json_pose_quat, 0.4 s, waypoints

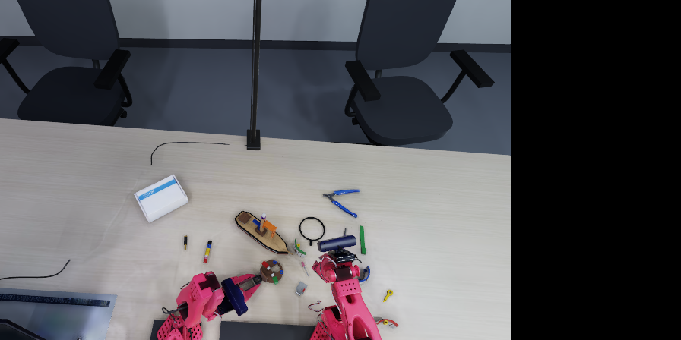R 154 -148 90, 45 10 -89, 69 -67 27, 11. L 121 14 18, 50 -75 -43, -83 -56 0, 19. Camera -105 24 878, 57 0 -82, 4 -100 3
{"right": {"position": [0.154, -0.148, 0.090], "rotation": [0.048, 0.885, 0.401, 0.233], "gripper": 0.011}, "left": {"position": [0.121, 0.014, 0.018], "rotation": [0.251, 0.745, -0.399, 0.472], "gripper": 0.019}}

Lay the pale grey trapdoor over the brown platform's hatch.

{"right": {"position": [0.140, -0.134, 0.091], "rotation": [-0.023, 0.954, 0.198, 0.223], "gripper": 0.010}, "left": {"position": [0.120, 0.015, 0.017], "rotation": [0.252, 0.746, -0.398, 0.471], "gripper": 0.000}}
